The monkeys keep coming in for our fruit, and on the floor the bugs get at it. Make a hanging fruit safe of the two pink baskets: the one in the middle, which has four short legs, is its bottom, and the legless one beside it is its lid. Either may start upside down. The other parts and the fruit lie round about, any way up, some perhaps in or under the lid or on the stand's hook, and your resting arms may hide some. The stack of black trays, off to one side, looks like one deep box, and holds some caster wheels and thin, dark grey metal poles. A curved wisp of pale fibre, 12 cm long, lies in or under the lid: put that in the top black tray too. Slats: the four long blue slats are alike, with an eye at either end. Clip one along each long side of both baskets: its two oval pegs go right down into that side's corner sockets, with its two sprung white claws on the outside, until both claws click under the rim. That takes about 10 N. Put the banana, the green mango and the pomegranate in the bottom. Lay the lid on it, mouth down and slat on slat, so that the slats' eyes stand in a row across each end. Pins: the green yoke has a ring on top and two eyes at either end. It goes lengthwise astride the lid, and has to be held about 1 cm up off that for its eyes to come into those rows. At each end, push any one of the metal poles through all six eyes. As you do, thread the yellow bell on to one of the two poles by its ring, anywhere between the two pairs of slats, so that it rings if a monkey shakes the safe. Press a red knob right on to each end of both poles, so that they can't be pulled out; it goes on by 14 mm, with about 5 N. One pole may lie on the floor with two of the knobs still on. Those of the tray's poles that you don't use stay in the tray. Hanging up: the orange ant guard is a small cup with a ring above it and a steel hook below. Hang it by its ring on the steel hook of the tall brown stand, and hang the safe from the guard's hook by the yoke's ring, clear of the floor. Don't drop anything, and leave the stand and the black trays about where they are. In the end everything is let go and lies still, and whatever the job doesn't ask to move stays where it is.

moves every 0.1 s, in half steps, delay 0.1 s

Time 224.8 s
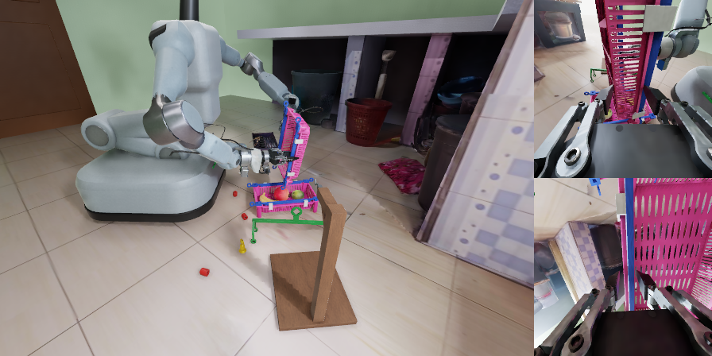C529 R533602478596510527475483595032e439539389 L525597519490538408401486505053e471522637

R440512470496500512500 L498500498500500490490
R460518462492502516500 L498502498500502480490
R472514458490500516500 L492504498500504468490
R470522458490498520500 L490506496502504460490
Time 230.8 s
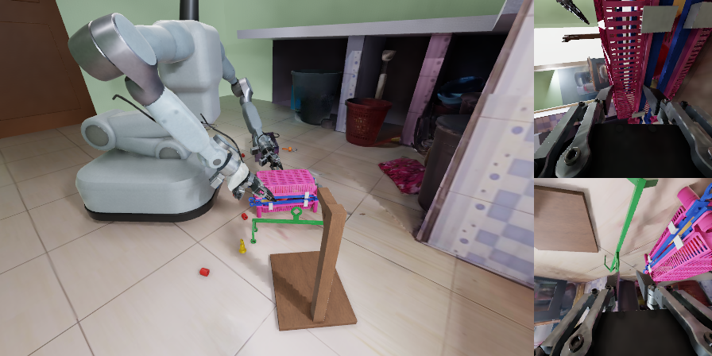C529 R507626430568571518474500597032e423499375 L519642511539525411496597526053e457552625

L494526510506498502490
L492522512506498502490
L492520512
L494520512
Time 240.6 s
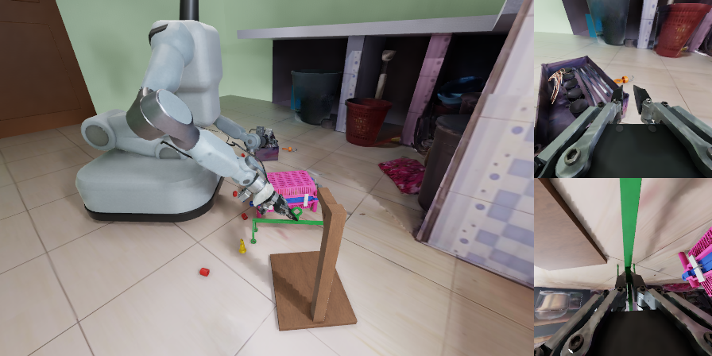C529 R530650428570571496505501600009e433534385 L514639624546533583588494454018e402577588

L482510548466462498500
L478514548466462498500
L478514548466462498500
L476518548466460500500
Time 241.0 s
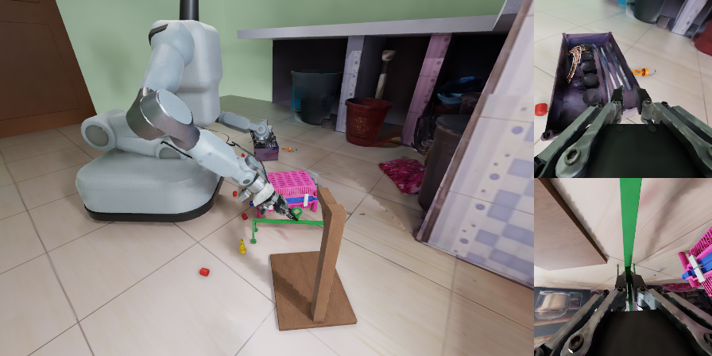C529 R531650428570571496505501600009e433534385 L508644634521555581598487483018e406578585

L480512542472466498500
L488510536476472498500
L490510524482482500500
L498502518490488498500
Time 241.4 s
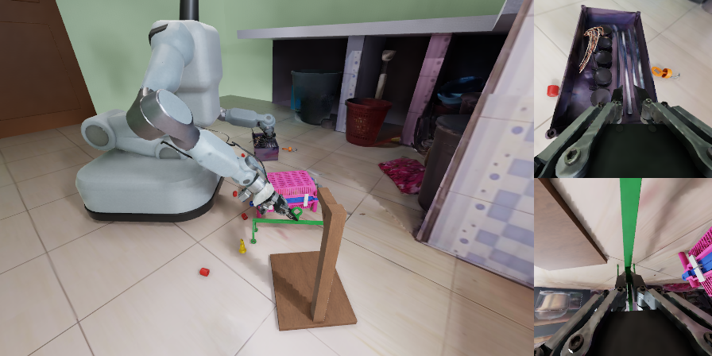C529 R531650428570571496505501600009e433534385 L503648641504570571599486509018e411580584

L498502508496494500500
L502498504
hold
hold
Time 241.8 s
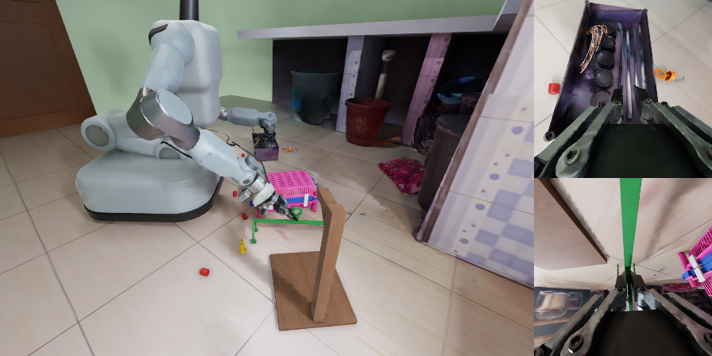C529 R531650428570571496505501600009e433534385 L503648643501573569598487513018e413580584

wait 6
R500470502 L502510512
R500442502 L506522522
R504416520 L502526526
R504408540502496498492 L500524524
R501402568504492498492 L500520520
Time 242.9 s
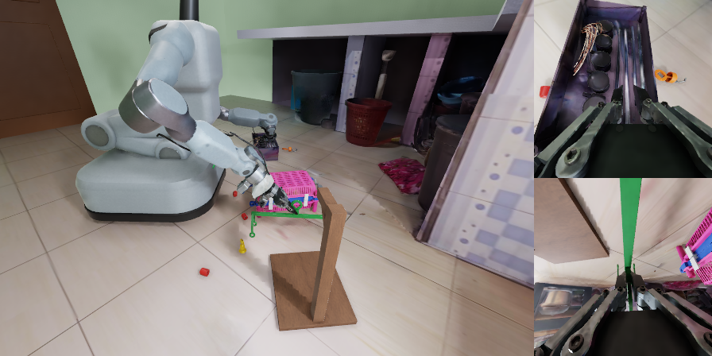C529 R530640429569572495506502600009e432528382 L504652646501573569598486513018e415580586

R499398578504492498492 L498518516
R495404596504490498492 L498518514e504496520
R493410600502490496492 L498516514e504494522
R489420606502492496492e506530512 L500514514
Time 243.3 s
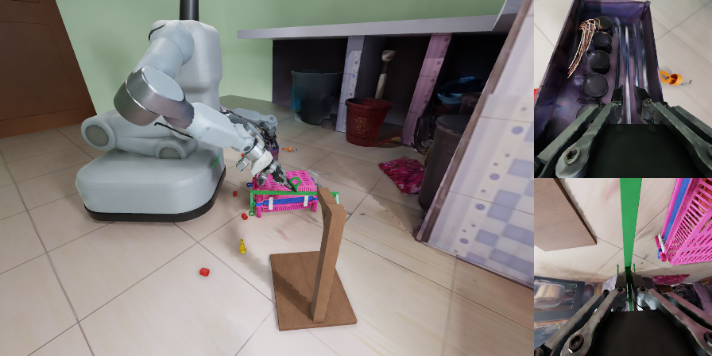C529 R528622444569572499501501600009e432524380 L504655650501573569598486513018e416579588

R489428610502492498492e510546520 L500518510
R487446608504490498492 L500514508
R487458604504490498492 L500508506
R489478596500492498492 L500504504
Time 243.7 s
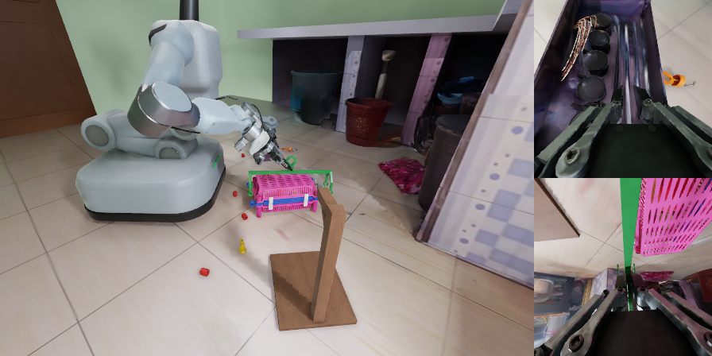C529 R526610465569572503495501600009e435533385 L504657652501573569598487513018e416579589

R491492596502492498492
R489504596502490498492 L500502502500500500481e498496514
R491508592500490498492e516572558 L500502502500500500481e498496516
R493524570500492500492e506558548 L498500500500500500490
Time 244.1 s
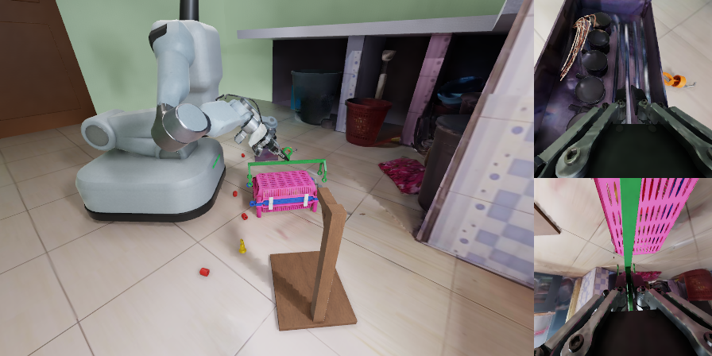C529 R524609484570571508488500599009e440546394 L504658653501573569598486513009e417579591

R494536548500494500492 L498502496500500500493
R498532520 L498502498500500500493
R498524506 L498502498500500500493
R502510498
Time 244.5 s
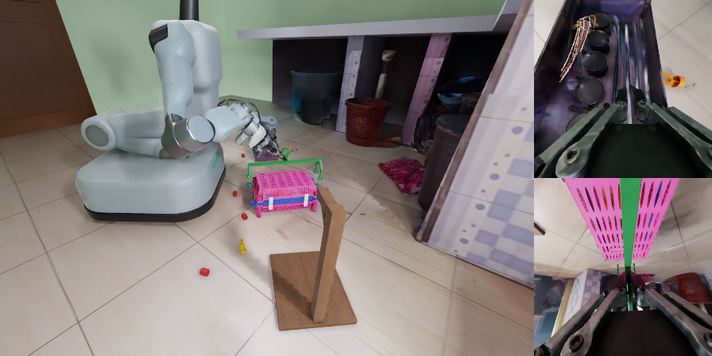C529 R523615493569571511484501599009e442554400 L504658653501572569598486513007e417579591

hold
hold
hold
hold
hold
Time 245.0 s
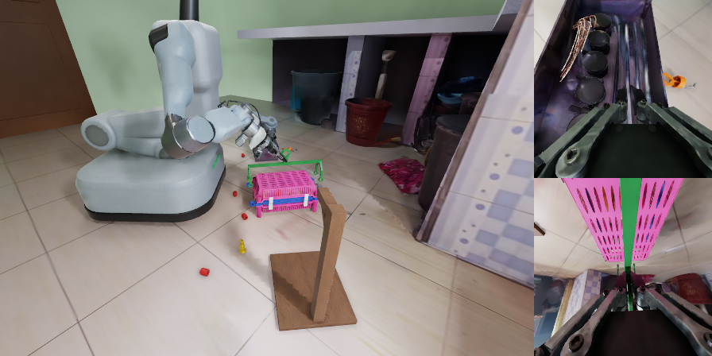C529 R523616493569571510484501599009e442554400 L504658653501572569598486513008e417579591

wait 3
R498516500 L500472498
R498532500 L500444498
R496546498 L512428498502510498493
R498548498 L518430496502520498493
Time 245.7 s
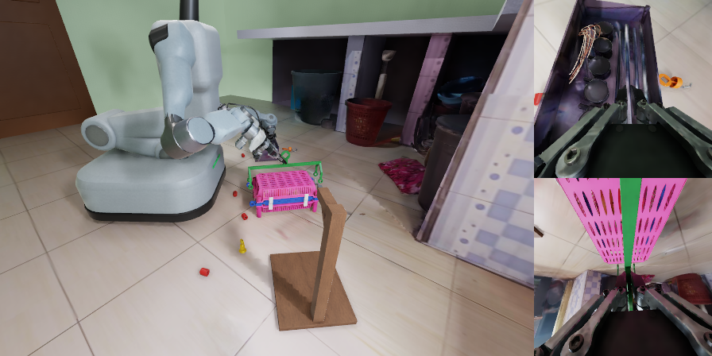C529 R523618493570571511484500599009e441554401 L503653651500573568598487513008e415578592

R500550498 L520442482500536498493
R500552498 L528446472500550498493e430476525
R500544496 L528450466502554500493e428470529
R498538496 L528452468502552498493
